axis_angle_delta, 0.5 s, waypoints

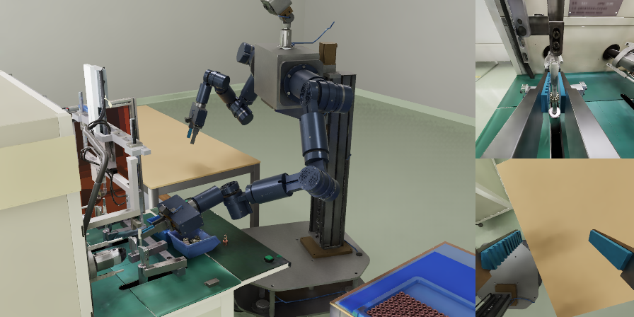R 380 -422 121, 31 2 -95, 0 -100 -2, 92. L 694 553 157, 92 28 -27, 29 -96 1, 10. Base. Camera 795 2010 917, -24 -91 -34, -97 26 0

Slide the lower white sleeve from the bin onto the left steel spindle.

right position: 0.0 0.0 0.0; rotation: 0.78 0.48 -0.40 0.1
left position: 0.0 0.0 -2.4; gripper: 0.7
base: 0.0 0.0 0.0
